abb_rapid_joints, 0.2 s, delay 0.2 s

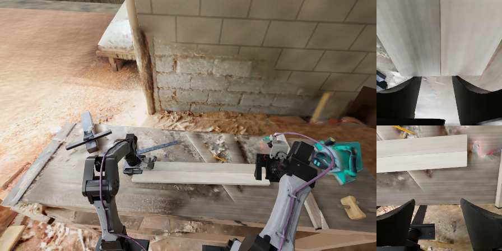R joints -31 80 87 -66 -17 -27, 279 -359 250, 56 0 -83, 0 -100 0, 86. L joints 7 116 79 -53 4 95, 363 298 17, 0 -7 -100, -100 -4 1, 57. Camera -48 -34 894, 67 3 -75, 7 -100 3
T_ROB_R: MoveAbsJ [-31.3,80.4,86.8,-66.3,-16.7,-26.5], vmax, fine, tool0;
T_ROB_R: g_MoveTo 86.4;
T_ROB_L: MoveAbsJ [7.3,116.4,79.2,-53.4,4.3,95.0], vmax, fine, tool0;
T_ROB_L: g_MoveTo 56.9;

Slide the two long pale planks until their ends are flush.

T_ROB_R: g_MoveTo 87.0;
T_ROB_L: MoveAbsJ [3.4,115.8,79.2,-53.1,4.8,90.9], vmax, fine, tool0;
T_ROB_L: g_MoveTo 48.8;
